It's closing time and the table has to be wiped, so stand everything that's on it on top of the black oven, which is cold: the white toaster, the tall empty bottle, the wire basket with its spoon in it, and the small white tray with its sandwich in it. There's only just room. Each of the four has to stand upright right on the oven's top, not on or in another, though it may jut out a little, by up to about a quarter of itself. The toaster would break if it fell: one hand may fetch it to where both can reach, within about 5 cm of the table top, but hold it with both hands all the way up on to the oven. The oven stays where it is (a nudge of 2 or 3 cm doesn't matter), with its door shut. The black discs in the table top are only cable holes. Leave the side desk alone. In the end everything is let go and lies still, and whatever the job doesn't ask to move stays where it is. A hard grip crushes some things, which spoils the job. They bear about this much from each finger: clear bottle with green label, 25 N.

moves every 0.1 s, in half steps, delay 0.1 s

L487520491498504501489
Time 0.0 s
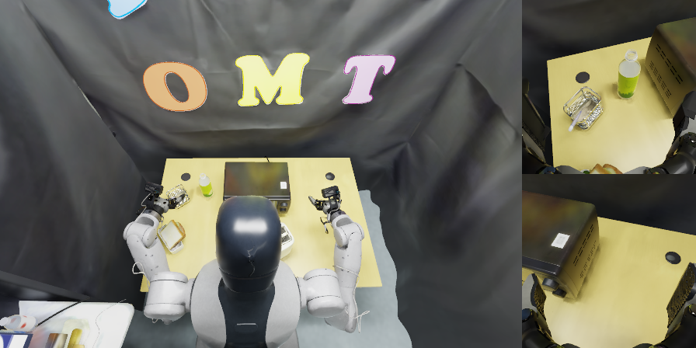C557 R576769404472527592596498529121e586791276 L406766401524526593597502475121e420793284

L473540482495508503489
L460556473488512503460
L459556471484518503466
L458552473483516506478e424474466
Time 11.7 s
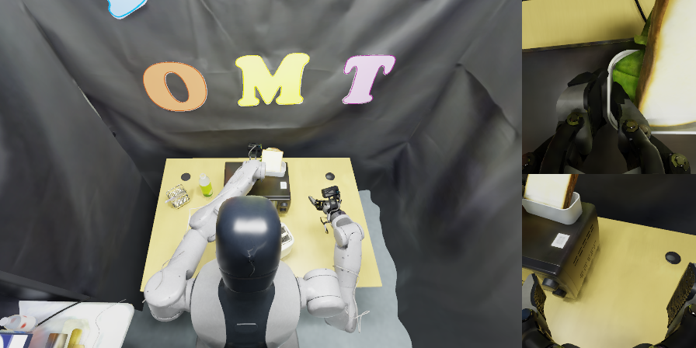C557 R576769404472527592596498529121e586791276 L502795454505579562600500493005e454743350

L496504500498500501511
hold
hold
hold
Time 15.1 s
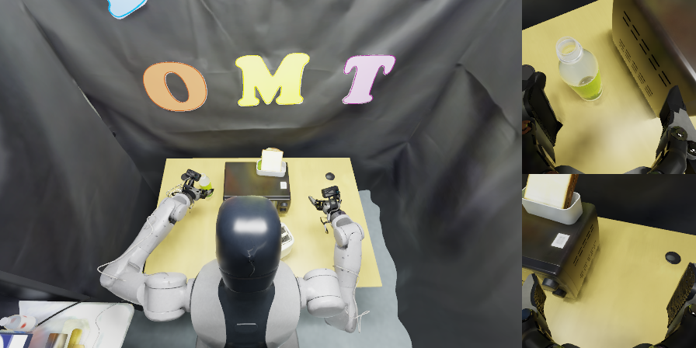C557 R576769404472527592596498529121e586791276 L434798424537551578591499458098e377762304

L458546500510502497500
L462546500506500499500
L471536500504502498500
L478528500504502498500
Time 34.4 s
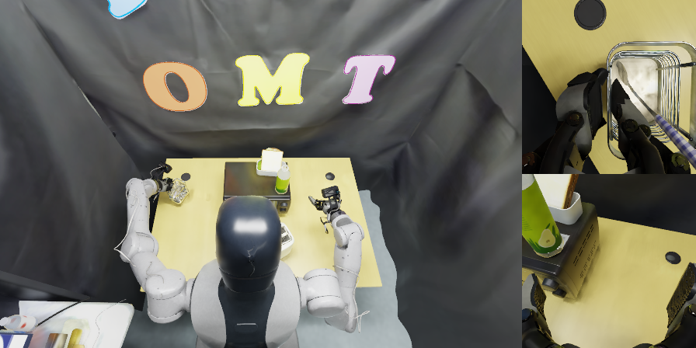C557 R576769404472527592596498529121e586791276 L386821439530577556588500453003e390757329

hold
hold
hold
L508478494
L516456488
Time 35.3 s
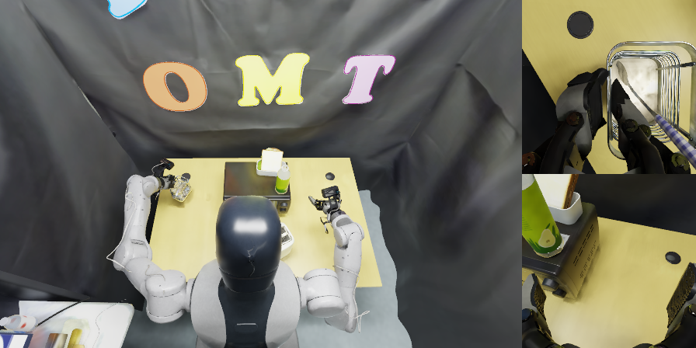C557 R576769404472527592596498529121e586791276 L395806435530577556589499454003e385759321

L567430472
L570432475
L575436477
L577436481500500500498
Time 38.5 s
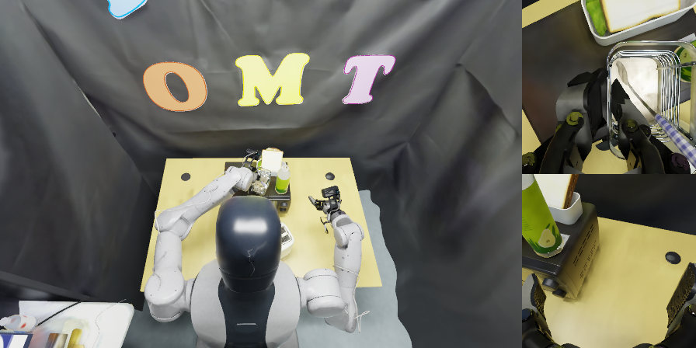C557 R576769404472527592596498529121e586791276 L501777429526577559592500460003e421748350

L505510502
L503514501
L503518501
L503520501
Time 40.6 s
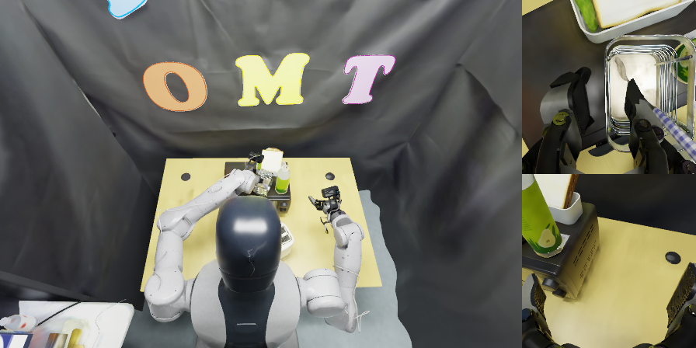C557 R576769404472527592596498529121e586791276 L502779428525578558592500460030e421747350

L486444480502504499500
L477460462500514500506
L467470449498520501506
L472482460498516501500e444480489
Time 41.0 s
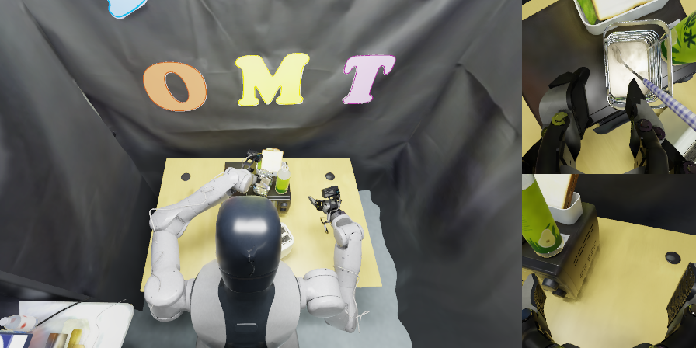C557 R576769404472527592596498529121e586791276 L499771421529578555589499454033e415744350

L478494455500514500507e447482486
L476500441502518504507
L478506435499518503500
L485516436498516501505
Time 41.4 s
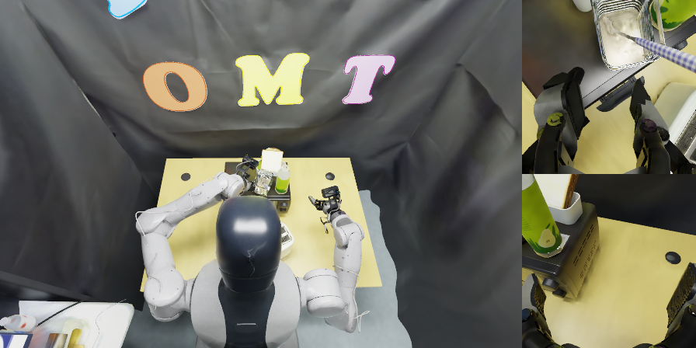C557 R576769404472527592596498529121e586791276 L495770409536579550582500442041e404742346

L491522435498516501505
L494526436499516503500e461496479
L499530438501514502500e464494480
L500534440501514502500
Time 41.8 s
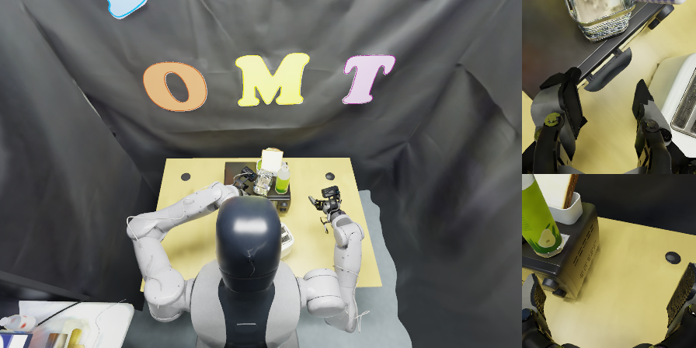C557 R576769404472527592596498529121e586791276 L494774396541579546575500433046e397744341

L504536438498514501500
L507542441498514501505
L510544442500514500505
L510544446500512500500
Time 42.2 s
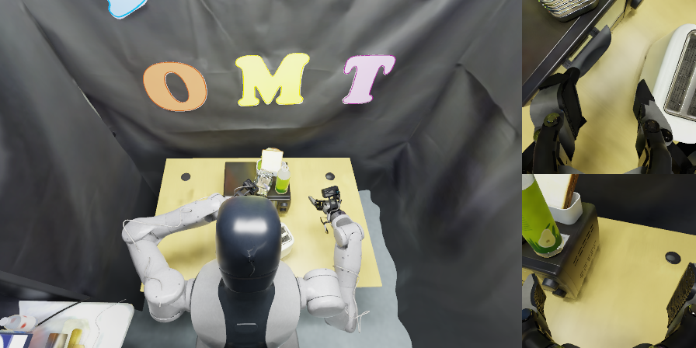C557 R576769404472527592596498529121e586791276 L496782384545579541567500426050e393747338

L512546447500512500500
L517550447500512500500
L517550447498512501500
L517548452500512500500
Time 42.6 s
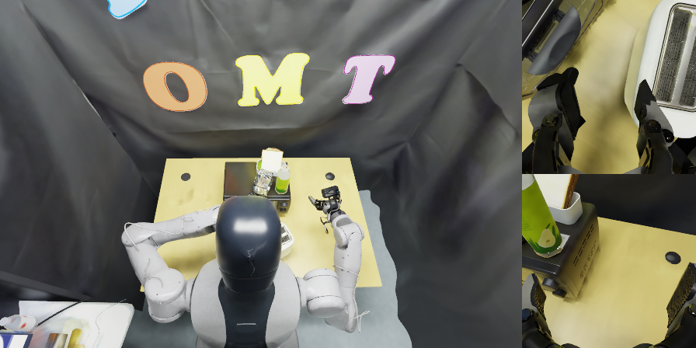C557 R576769404472527592596498529121e586791276 L499790376548579538562500421050e392750335

L519544460500512500500
L517540465498510501500
L514530473500508500500
L509520482
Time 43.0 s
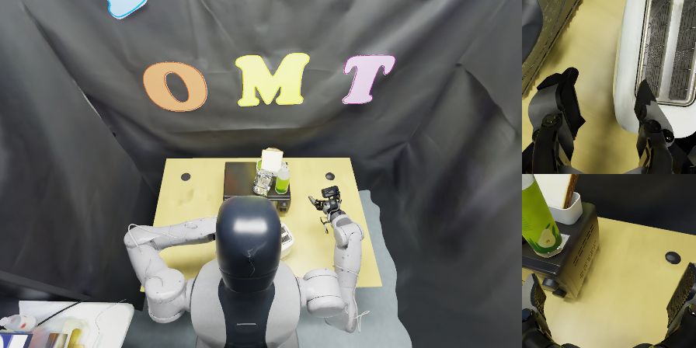C557 R576769404472527592596498529121e586791276 L502799368551579534555500417050e392754333

L508518485500506500500
L510516489500508500500
L508518489500506500500
L507514492500504500500
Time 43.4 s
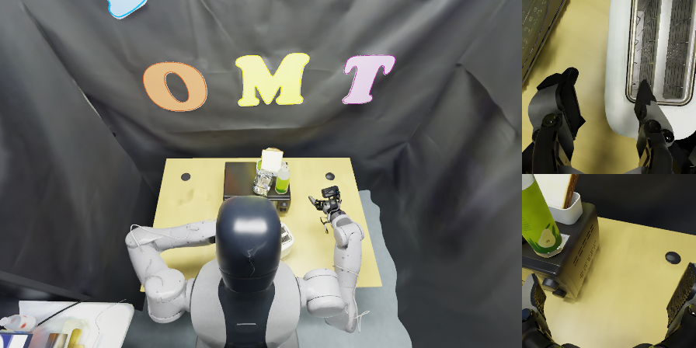C557 R576769404472527592596498529121e586791276 L504802365553579532552500414050e393755333

L507514492500506500500
L506512495
L505514493500504500500
L504510494
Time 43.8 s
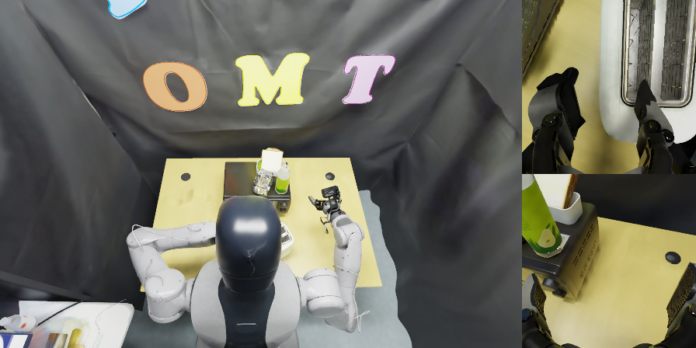C557 R576769404472527592596498529121e586791276 L505804364554579530549500413050e393756333

L502504499
hold
Le502508495
Le500508496
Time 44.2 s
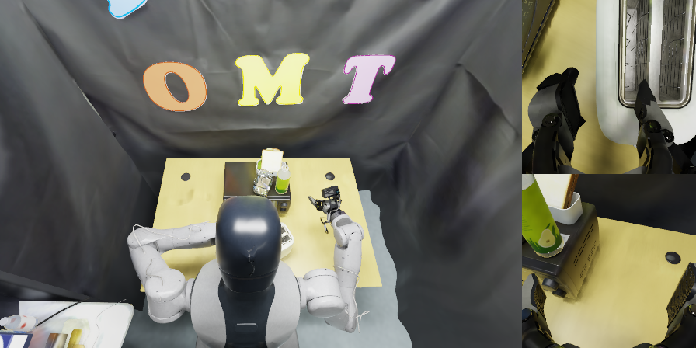C557 R576769404472527592596498529121e586791276 L506805364554579529548500412050e394757333

hold
hold
hold
L516520510500502500500
L529536519
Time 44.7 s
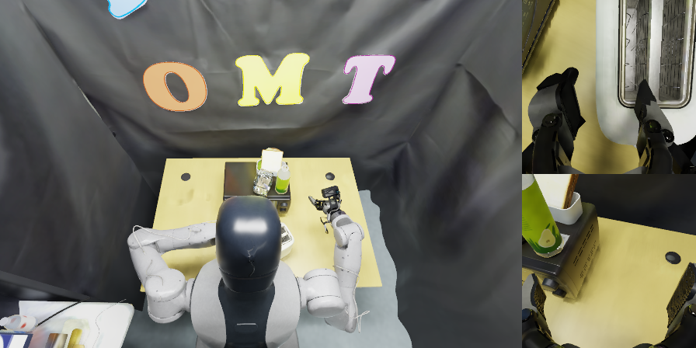C557 R576769404472527592596498529121e586791276 L507806365554579529548500412050e395758333

L521530512
L519528507
L520530508
L518532505
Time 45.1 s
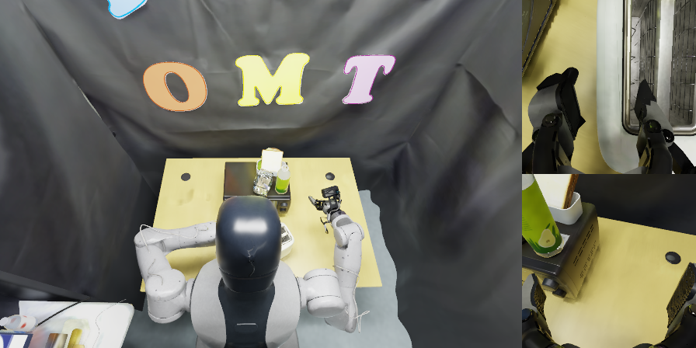C557 R576769404472527592596498529121e586791276 L511811367554579529548500412050e399760334

L512526503500502500491
L509522500500502500491
L507520501498500501494
L504518503
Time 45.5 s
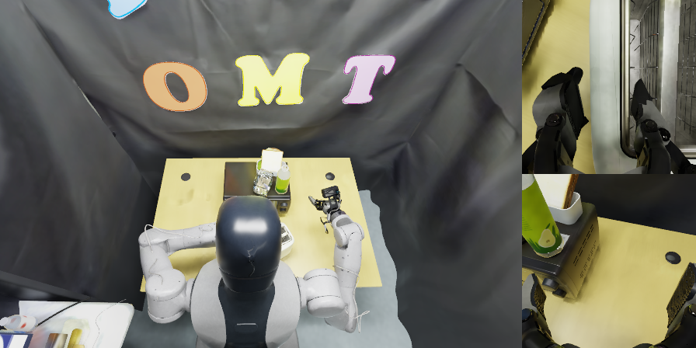C557 R576769404472527592596498529121e586791276 L514816368555579528547499412042e402762334

L504516503
L504516503
L504514503
L500510500501500502460
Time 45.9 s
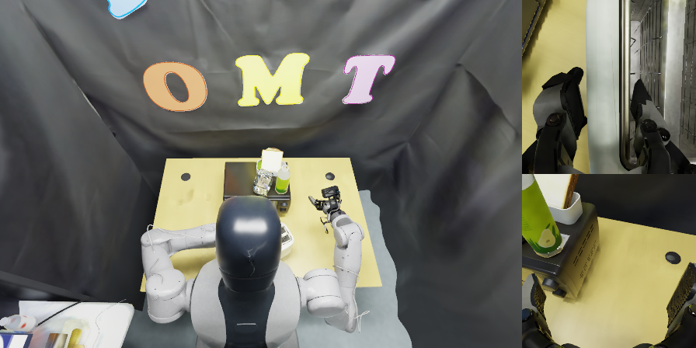C557 R576769404472527592596498529121e586791276 L515818368555579528547499412042e403763334

L499508498501500502460
L497506499501498502460e501510493
L497506499500498500460e501510493
L497506499498500501460
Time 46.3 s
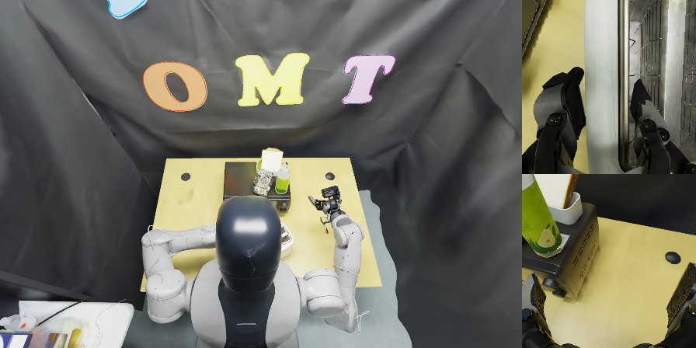C557 R576769404472527592596498529121e586791276 L516818368555579529547500412041e404764334

L497506499
L497506499
L497506499
L497506499
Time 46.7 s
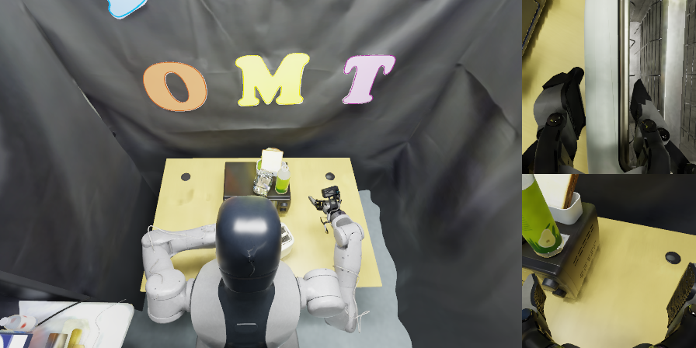C557 R576769404472527592596498529121e587791277 L516818368555579529547500412041e403764334

L497506499
L497506499
L497506499
L497506499
L497506499
L497506499
R472496498495496498500 L489488501500498500490
R446490493489492496500 L480470501500496500490
R430472489490488494492 L461464503500492500490
R432462488490486494492 L452466507502490499490
R432458488490486494494 L449472509502490499463
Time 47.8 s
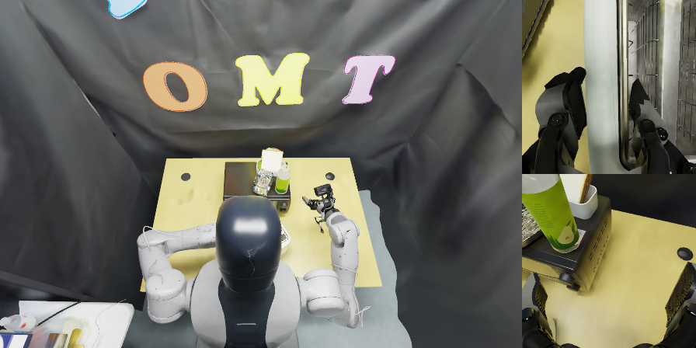C557 R564767401467536587593499535115e589790282 L508815368551580530551500414038e398762332

R435458489492486493492 L445478506503490496463
R434458487494484492492 L437484504503488496463
R436458486494486492495 L430490503501486497490e447494450
R434458487494486492492e551456560 L433490503501486497490e451494448
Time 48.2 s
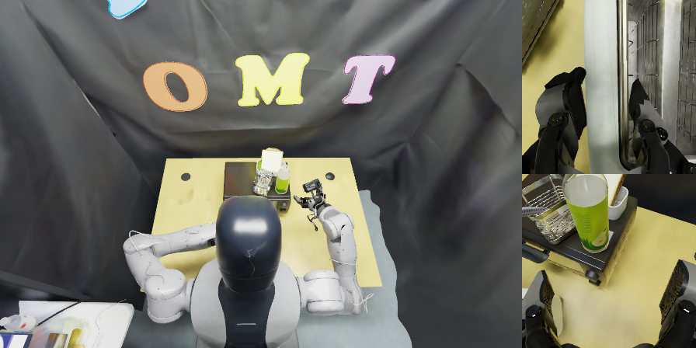C557 R553761399462543582590498543107e594787292 L496814369549580534557500418038e389759326

R432460488495486494492e556444562 L433490503501484497490
R439466489495486489495 L435490503501484497490
R435470489493488490491 L434490501504484498490
R431470491494490492492e527442574 L432490502504484498490
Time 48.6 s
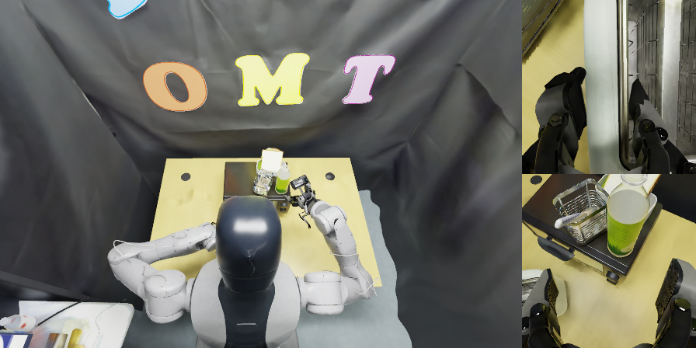C557 R538754396457551574585497552097e602777306 L480813369545580540567500426038e378755315

R429470492497488493495e525438570 L431490500502484499490
R435478494496490491492 L432490502502482499490
R430482494495492494492 L432490502504482498490
R426482493496490495495e484456572 L434490501504482498490
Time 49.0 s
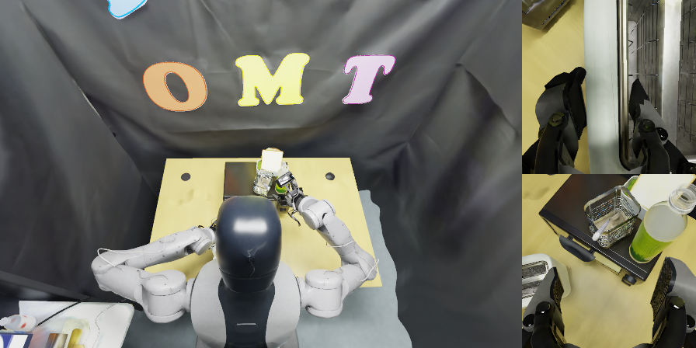C557 R524750394455556569582496557086e603768321 L465813369539580546576500435038e371748306

R424488494496492495493e486452567 L432492502502482499490
R430494498497494493493 L431492504502480499490e477466451
R426496498496494495500 L430490507502480499490e480464454
R423502497496496497494 L433492508502478499490
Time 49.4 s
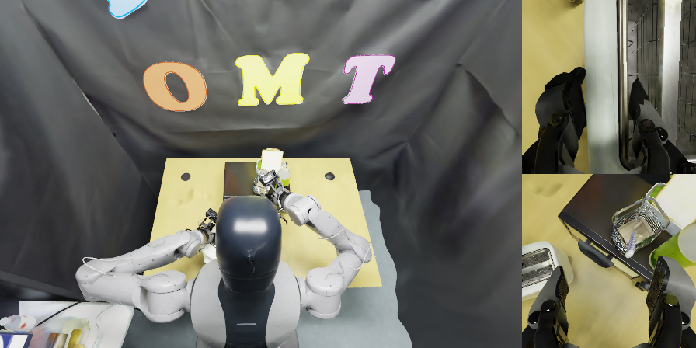C557 R510749394454560565579495561079e597761333 L450813369532580551585499447038e365740297

R421508498496496497494e467460551 L433492508502478499490
R423512497494496496500e471452550 L432492511504478498490
R431516504497498495495 L433490517503476501490
R428520503498500496500 L434492520503476501490
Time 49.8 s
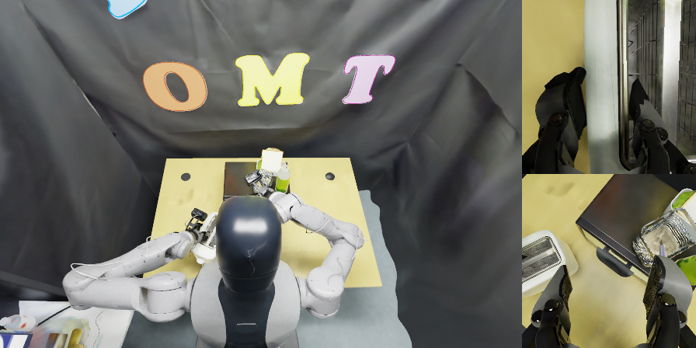C557 R495752394454563563578495562072e589755343 L436813370523580555593499463038e363733291

R427524500496500497500e456474537 L436492524504476500490
R429528501495500498500e458468533 L437492530503474501490
R435530507 L443492534503474501490
R434534505496502497500 L449488538504476500490
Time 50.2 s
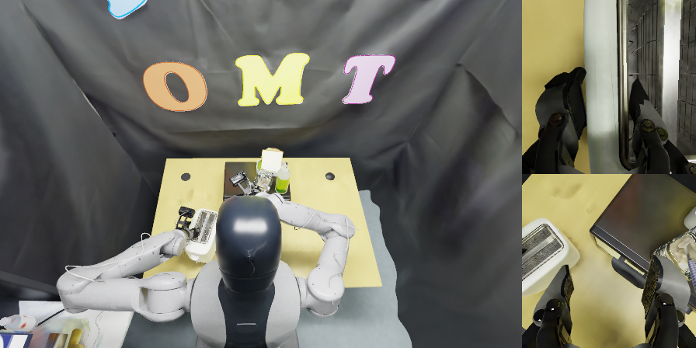C557 R482758395456565561579496561070e580752349 L423814374512580558598499481038e362730289

R434538505497504499494 L452488548504474500490
R434540505497504499494e447492519 L455488555504474500490
R437544504497506499500e448492516 L463486558504476500490
R441542506499506498500 L470486563504476500490
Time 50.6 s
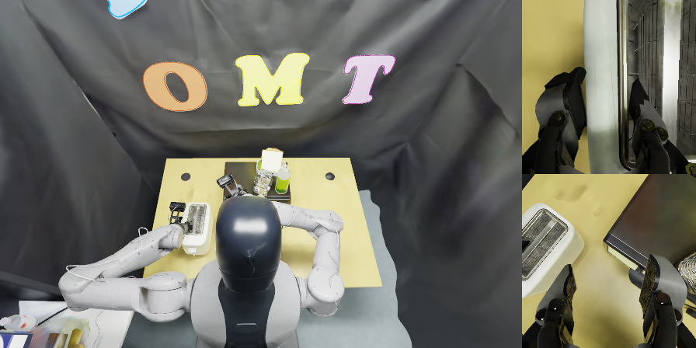C557 R471765396458567562581497558065e571752352 L414814381501580560600500498038e363732291

R439546507497506499500 L475486572504476500490
R442548508497506499500 L479484577506476499490
R444552507498506501500 L485484574506478499490e521554534
R444554507498508501500 L489484570506482499490e524550535
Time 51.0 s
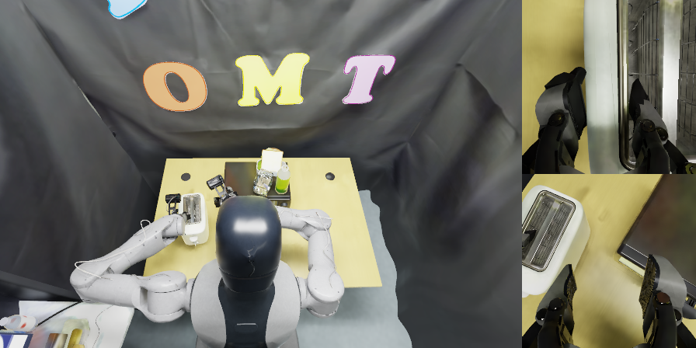C557 R458774399462567564584497554065e558755353 L408814395489580559598501517038e366741298

R445556506497508499500 L493486563504484498490
R447554505498508501500e435544476 L497488539504492500490
R452550506498508501500e439550470 L500484522506498499490
R457548498495506503500 L502488508
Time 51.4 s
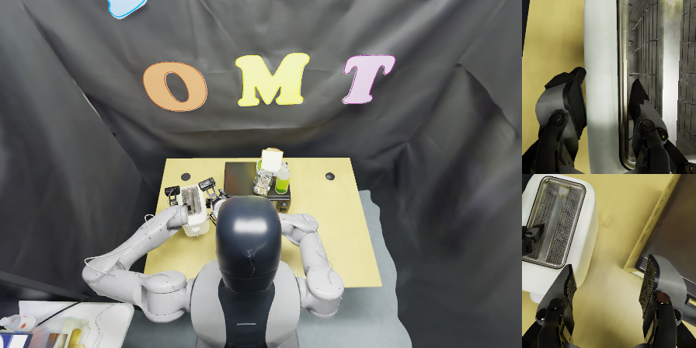C557 R449785401466567566588497548065e548760350 L407814402485580558597500524038e369747303

R465536501496504502500 L501488506
R480520501 L500488509
R483516502500502500500e473526475 L500488509
R481516502500504500500e468532471 L501490506
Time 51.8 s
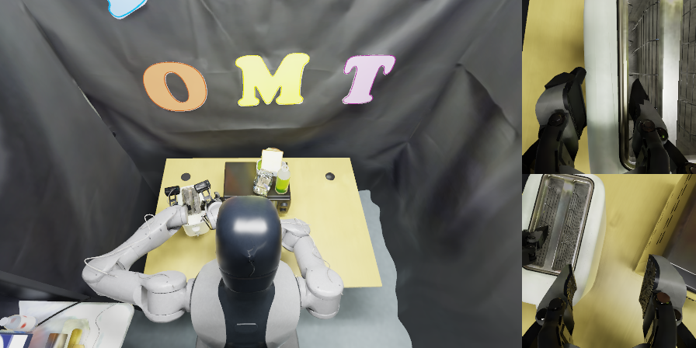C557 R444789403467566567589497546065e541765346 L407813402486580559597499524038e369747303

R482524495496504502500 L500492504
R483516497 L499496503e503512496
R487512500 Le505512496
R487510502498502501500e479518479
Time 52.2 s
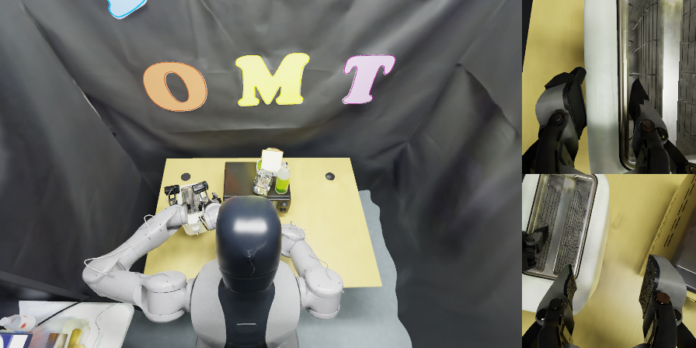C557 R441792402468567567590499544065e537769343 L407812403485579560597499524038e369748303

R487510502e476522474 L502502499
R487516495 L500500500
R491510495
R497504499
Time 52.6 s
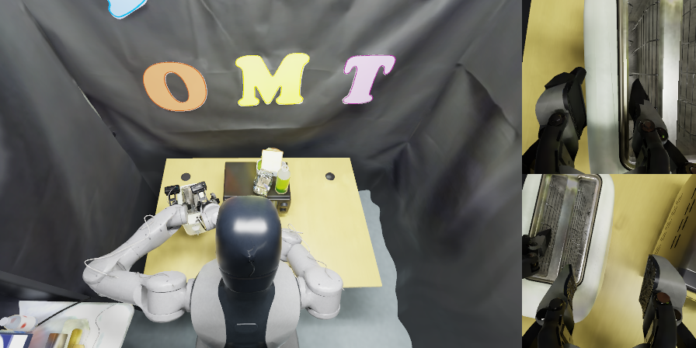C557 R439794403468567567590499544065e533771339 L407812402486579560597499524038e369748302

hold
hold
hold
R481516502
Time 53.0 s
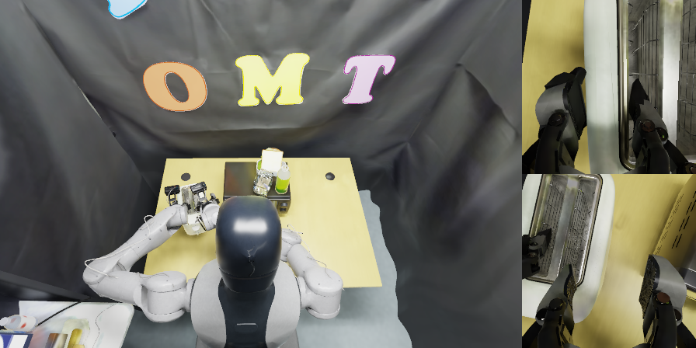C557 R439794403468567567590499544065e532771339 L407812402486579559597499524038e369748302

R464530504
R461544507498498501500
R468544517
R486530513
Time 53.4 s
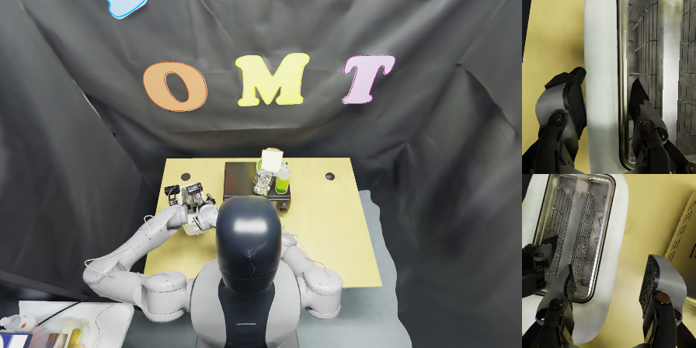C557 R433800405467567567590499545065e528772336 L407812402486579559597499524038e369749302

R492526511e481506485
R491526513e483506484
R495530509
R496522506499500498490
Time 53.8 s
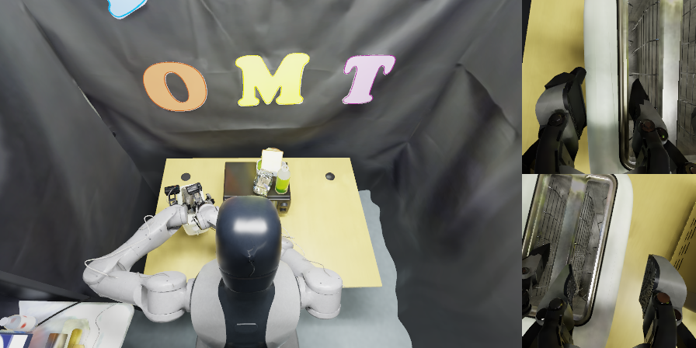C557 R431806408467567567590499544065e524772333 L407812402486579559597499524038e369749302

R495518504499500498490
R495516504500500500494
R495514504
R497516504
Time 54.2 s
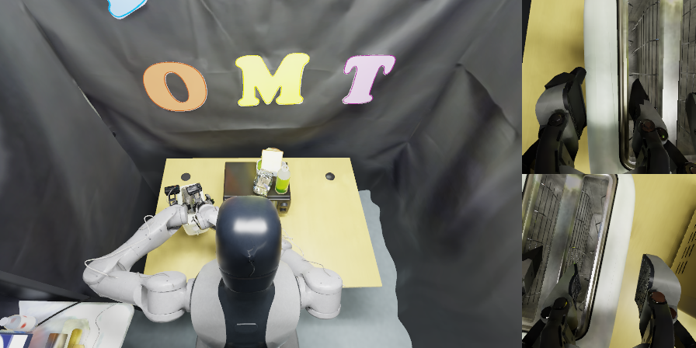C557 R431809410468567567590499544056e523772333 L407812402486579559597499524038e369749302

R497516504
R496508500498500501460
R494502496498500501460
R497502499500500500460
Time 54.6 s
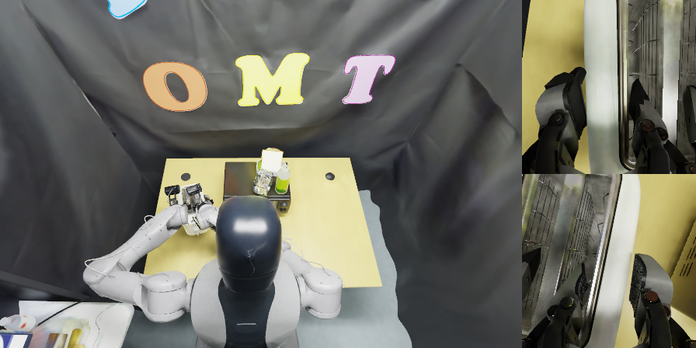C557 R430811410467567567590499544040e522772332 L407812402486579559597499524038e369749302

R497502499499498498464
R497502499499498498464e502494508
R497500499500498500464
hold
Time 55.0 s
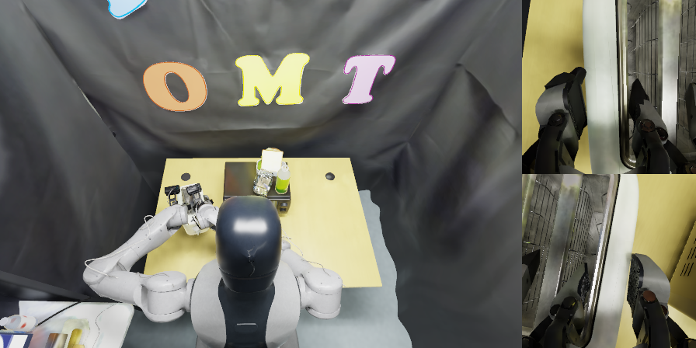C557 R430811410468567566590500544038e521771333 L407812402486579559597499524038e369749302

hold
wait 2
R501472502500502500490 L501472506501502502490
R503442505 L503446512501504502490
R504410518503506501490 L504414527503506501490
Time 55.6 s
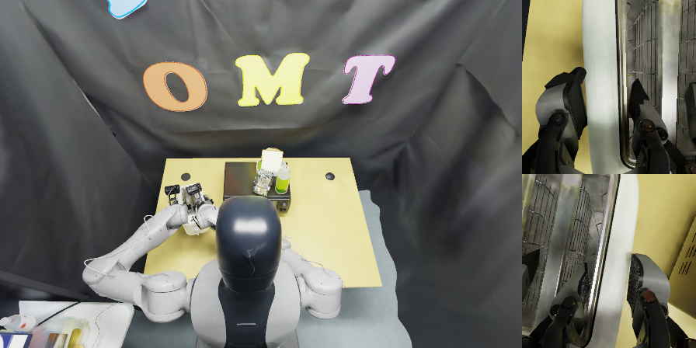C557 R431807410469568566590499543038e522769335 L408808403486580559597500523038e369747304

R508398525503510501490 L506402535503508501490
R510392531503510501490 L509396542503510501490
R511394532501510502490 L512398543503510501490e508490531
R516396534503510501490 L517400545503510501490e515496540
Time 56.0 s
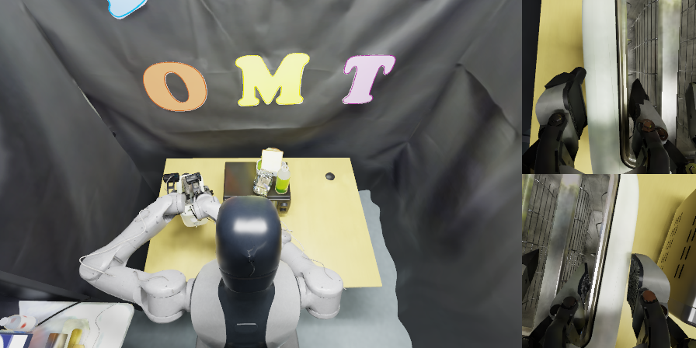C557 R434788415474568568593499537037e522761340 L410789409490580559599500516038e369742309

R521396534504508503490 L522402545504508498490
R531402536504508503490 L531408545502508499490
R538404537503508501490 L539408548503508501490
R550412538503508501490 L550416549503506501490
